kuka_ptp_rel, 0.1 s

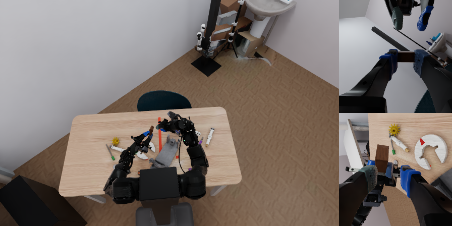R joints 45 20 -19 85 72 -28 -76, 355 -12 283, 18 77 -61, 4 -63 -78, 32. L joints -20 -25 31 65 20 19 -59, 338 52 254, 55 -72 41, -13 -56 -82, 22. Camera -162 -38 1334, 50 -3 -86, -8 -100 -1

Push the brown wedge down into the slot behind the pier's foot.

R: PTP_REL {A1 -1.60, A2 2.43, A3 0.64, A4 2.48, A5 -0.04, A6 1.07, A7 -0.50}
R: GRIP(31.9)
L: PTP_REL {A1 1.88, A2 -1.55, A3 0.03, A4 3.40, A5 -0.08, A6 -1.75, A7 3.00}
L: GRIP(0.0)
